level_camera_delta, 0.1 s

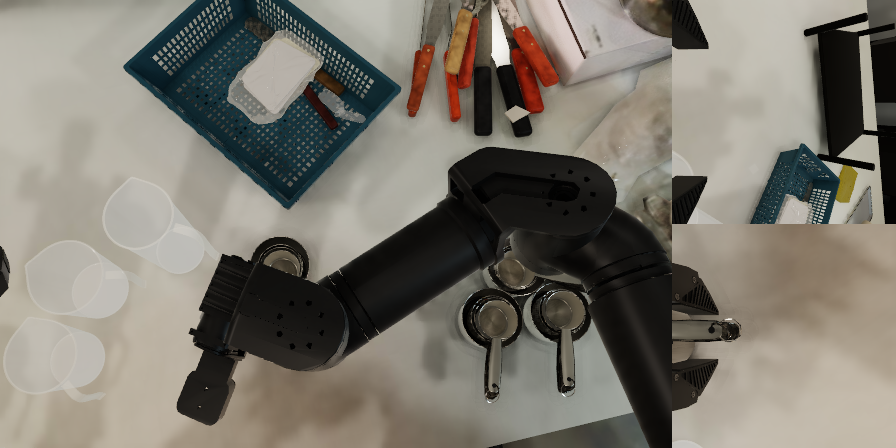R -110 814 93, 3 100 8, -94 0 35, 43. L -457 674 166, 13 60 79, 99 -3 -14, 108. Camera 866, 0 96 27, 100 0 0

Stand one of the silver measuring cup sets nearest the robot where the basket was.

R501490500500500500501
